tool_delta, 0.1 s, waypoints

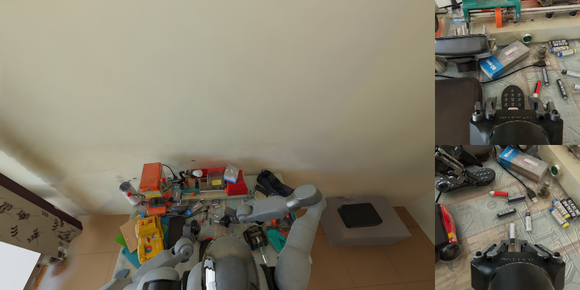R -1 1266 432, -47 87 16, 32 0 95, 19. L -177 1260 415, 3 75 66, 100 0 -5, 61. Camera 1286, -1 75 67, 100 1 0

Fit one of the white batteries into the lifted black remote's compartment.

R496498506502501500499 L500500502500500500499
